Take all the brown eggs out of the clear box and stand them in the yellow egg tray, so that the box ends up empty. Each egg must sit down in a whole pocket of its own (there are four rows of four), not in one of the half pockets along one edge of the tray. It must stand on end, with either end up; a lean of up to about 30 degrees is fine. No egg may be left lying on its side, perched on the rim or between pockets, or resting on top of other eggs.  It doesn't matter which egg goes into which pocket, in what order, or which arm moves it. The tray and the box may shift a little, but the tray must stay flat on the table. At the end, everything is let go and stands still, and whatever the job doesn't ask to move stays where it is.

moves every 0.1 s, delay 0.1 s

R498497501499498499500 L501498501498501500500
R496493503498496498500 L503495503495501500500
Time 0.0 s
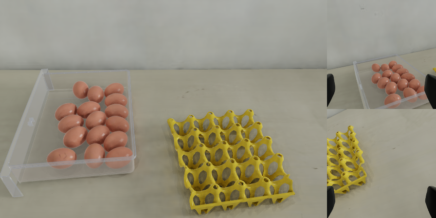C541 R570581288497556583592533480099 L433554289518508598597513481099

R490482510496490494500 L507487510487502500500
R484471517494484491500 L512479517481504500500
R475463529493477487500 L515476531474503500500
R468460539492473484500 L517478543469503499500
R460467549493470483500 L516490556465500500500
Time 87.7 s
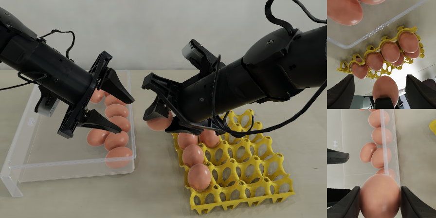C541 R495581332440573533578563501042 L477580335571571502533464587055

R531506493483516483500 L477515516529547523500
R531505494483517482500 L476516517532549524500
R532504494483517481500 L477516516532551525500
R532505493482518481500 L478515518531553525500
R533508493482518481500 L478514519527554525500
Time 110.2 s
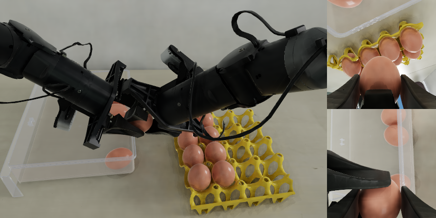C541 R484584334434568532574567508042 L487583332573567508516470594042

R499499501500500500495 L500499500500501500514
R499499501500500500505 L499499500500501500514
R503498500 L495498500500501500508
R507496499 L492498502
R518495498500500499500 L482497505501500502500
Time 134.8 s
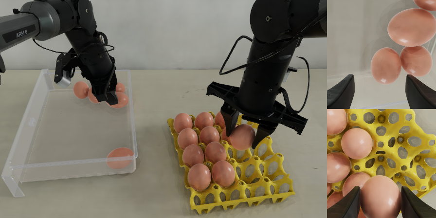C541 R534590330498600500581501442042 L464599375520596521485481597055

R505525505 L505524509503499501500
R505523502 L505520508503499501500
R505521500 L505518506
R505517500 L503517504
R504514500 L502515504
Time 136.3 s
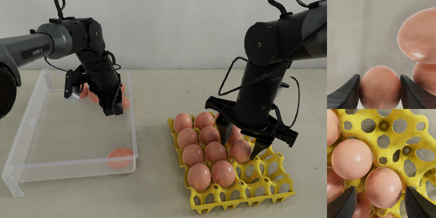C541 R535600332499600500581501442053 L466610376519596522485481597042

R500478498500499500500 L501472502504500500500
R495463499503497502500 L500455501505500499500
R480459499509492508500 L506449489505504493500
R465462498514487514500 L511451476504508488500
R449468496519481520508 L521465456504516479500
R439472495523477524508 L527475444505520471500
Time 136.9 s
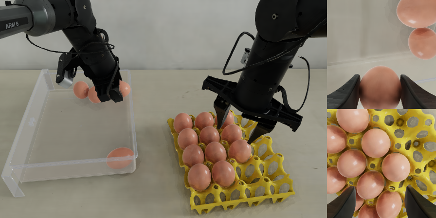C541 R529587332489599510586515451055 L469594369529593522489480597042

R435472496525476526500 L531479435505524465500
R434470497527476527500 L534480431506525463500
R440472498525478525500 L532479437506523465500
R446474499523480522500 L529480443506521468500
R462480500516486516500 L521484460504515477500
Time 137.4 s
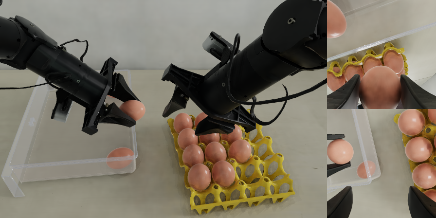C541 R502577329447580529582557492060 L482587341574567508511476596042

R475485500511491511500 L513488474503510484500
R488492500505496506500 L506492490502504492500
R495497500503499502500 L502496497501501497500
R498499500 L500497501
L499498501
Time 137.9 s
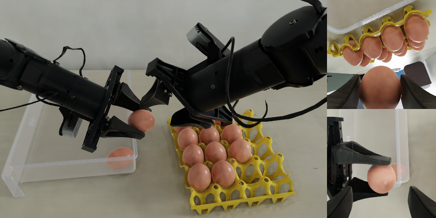C541 R494573329435569532574567508060 L487583332585553500518471594042

hold
hold
hold
R494505501
R489510504
R484516507
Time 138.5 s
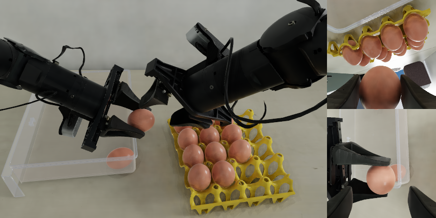C541 R494573329435569532574566508060 L487583332585553501517471594042

R482521510
R482518511
R483515511
R486510509
R489507508
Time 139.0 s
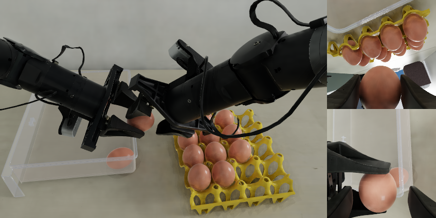C541 R488580331435569532575566508060 L487583332585553501517471594042

R493504506500500501495
R496502504500500501495
R498500504500500501490
R498500503500500501490
R498500503500500500490
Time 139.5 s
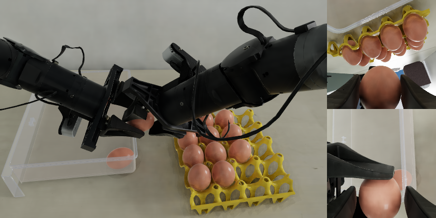C541 R485582332435569532574567508050 L487583332585553501517471594042

R499500503500500500490
R499501503500500500490
R499501503500500500490
R499501503500500500495
R499501503500499500495
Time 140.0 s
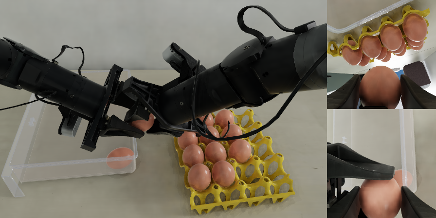C541 R485582332435569532574567508042 L487583332585553501517471594042

R499501503500499500495 L500500500500500500514
R499500503500500500505 L499500500500500500514
R502499502 L495499501500500500508
R506498501 L491499501
R516496498 L482499504501502501500
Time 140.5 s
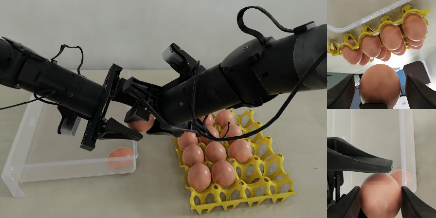C541 R485582332435569532574567508042 L487582332585553501517471594055

R526493494499500499500 L475500507503503502500
R531494492496503496500 L474502516512510508500
R531495489493505494500 L476505525520516514500
R533501486489509490500 L480509535530526521500
R536505485486511487500 L482513541537532526500
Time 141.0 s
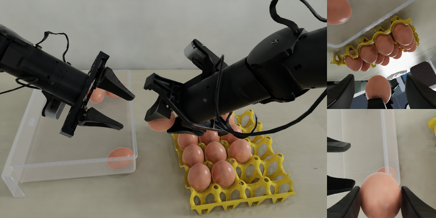C541 R496580331440573533578563502042 L478581338580560500530460586055

R538507485484513486500 L483515546541537529500
R540509485483514484500 L485516548543540530500
R541507486484515484500 L486516549542543530500
R541504488485516483500 L485515550541544531500
R541503489485515483500 L485514551539545532500
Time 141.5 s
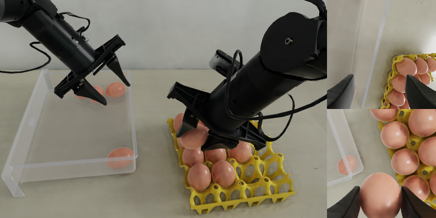C541 R509584324460588524586546478042 L471583356556583505577446534055

R541503489485515483500 L485513552537546532500
R542503488485515483500 L486512552534546532500
R542504488485516483500 L486512552532546533500
R539505489486515484500 L487510547528542530500
R536505490487513485500 L489509543524538526500
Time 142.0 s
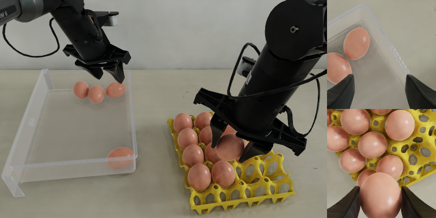C541 R526585318487599510586516452042 L464588378523594525587492452055

R527505493490509489500 L493506533518527518500
R519503495493507492500 L496504524513518512500
R512502498495504495500 L500502515509509506500
R508501500497503496500 L501500511506504503500
R507501501498502497500 L502500508505501502500
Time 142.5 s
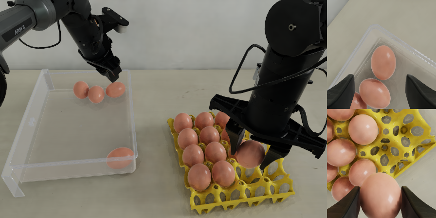C541 R533586316497600501582503443042 L461590386514593535567517427055

R506501501499502497500 L502501507504501501500
R506501501499501498500 L503501506503501501500
R506501501499501498500 L503500506503501501500
R506501501 L503500505503500501500
R505501501499501498500 L503501504
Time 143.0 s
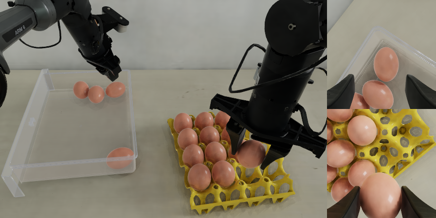C541 R533586316498600501582503443042 L461590387514592536566519427055

R505501501499501498500 L503502504
R505501501499501498500 L503502504
R505501501498501498500 L502502504
R505501501499501498500 L502502504
R505501501 L503502504
R504501501 L502501505
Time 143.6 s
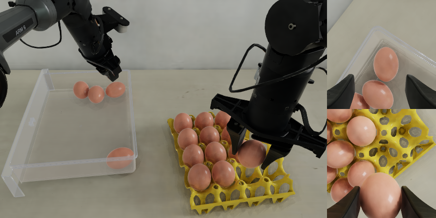C541 R533586316498600501582502442042 L461590387513592536566519427055

R504501501 L502501505
R504501500 L502501505
R504501500 L502501505
R504501501 L503501505
R504501501 L503501504
R504501500 L502500504
R504501501 L502500503
R504501501 L501500503
R504501500 L501500503
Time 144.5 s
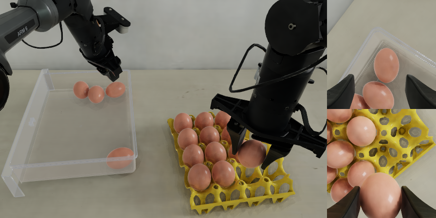C541 R533586316498600501582502442042 L461590388513592537566520427055

R504501500 L501500503
R504501501 L501501502
R504501501 L501500502
R504501501 L501500502
R504501500 L501501502
R504501500 L501501502
R503501500 L501501502
R503501500 L501500502
R503501500 L501501502
R503501500 L501501502
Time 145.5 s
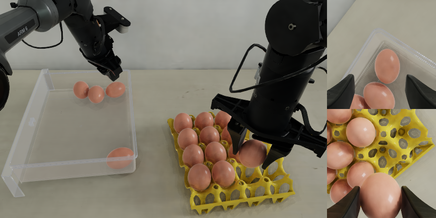C541 R534586316499600501582502443042 L461590388513592538566520427055

hold
hold
hold
hold
hold
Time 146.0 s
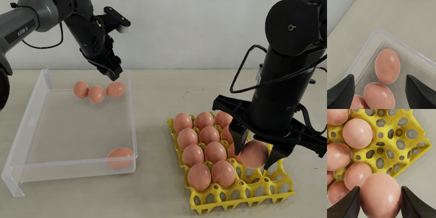C541 R534586316499600500582501442042 L461590388513592538566521427055

hold
hold
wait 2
R501502502 L501506500501499499500
R503505504 L501512501501497498500
R506511509 L501519501501494496500
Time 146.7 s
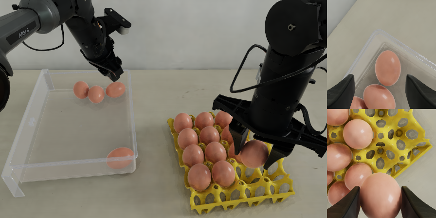C541 R535587316500600500581500442042 L461592389513591539566521428055

R508515513 L502521500502492495500
R506520512 L503521501502493495500
R503523511501499500500 L505520503502496496500
R500524507 L506517505502498498500
R500524502 L507519505
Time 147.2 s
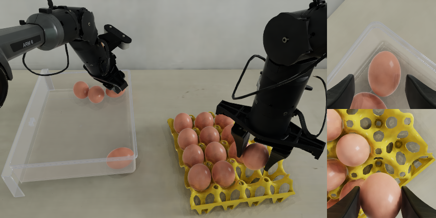C541 R537593320501600498581499441042 L462601389513590542573520434055

R500520500 L507519503
R500517500 L506515503
R500513500 L504509503
R500511500 L503505504
R500507500501499501514 L501502503500500500495
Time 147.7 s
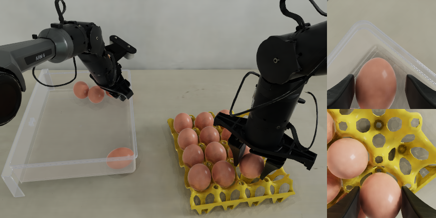C541 R537600320501600498581498441042 L464608390514590541573519435055

R500505500501499501510 L501500501500500500495
R500503499501499501505 L501500499500500500490
R500503499 L500500498499500500490
R500503499 L500500498499500500490
R499502499 L500500498499500500490
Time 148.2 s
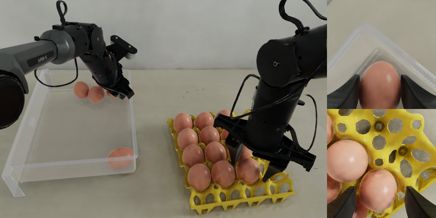C541 R537601320501600499581499441053 L465609392514589543573520435043

R499502499 L500500498499500500495
R499503498 L499500498499500500495
R499496498 L499494498499500500495
R499490499 L499488498500500500505
R497477499501498501500 L500470494498498498500
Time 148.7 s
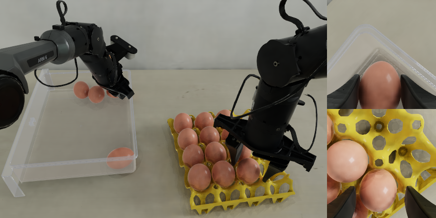C541 R538601320501600499581499441053 L464609391514590542573520435042

R494463500503498502500 L501452491497495496500
R486463502506494506500 L506446480492485491500
R478469503509491509500 L510446470487476486500
R468477505512488512508 L516462458480466481500
R460480506514486515508 L519477450475460477500
